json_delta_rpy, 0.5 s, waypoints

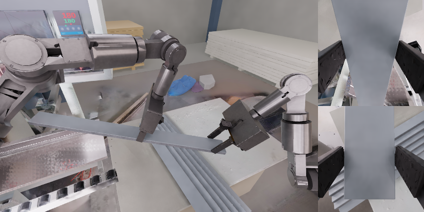R 450 -207 285, 3 57 -82, 100 -6 0, 60. L 466 70 329, 2 36 -93, -100 6 0, 60. Base. Camera 58 0 746, 81 1 -59, 0 -100 0

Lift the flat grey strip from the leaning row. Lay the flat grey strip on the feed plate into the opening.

{"right": {"position": {"x": 0.2, "y": 0.0, "z": 0.0}, "rotation": {"roll": 0.0, "pitch": -0.1, "yaw": 0.0}, "grip": 0.20}, "left": {"position": {"x": 0.2, "y": 0.0, "z": -0.1}, "rotation": {"roll": -0.1, "pitch": -0.1, "yaw": 0.1}, "grip": 0.21}, "base": {"forward": 3.9, "left": 2.5, "turn_left": 2.8}}
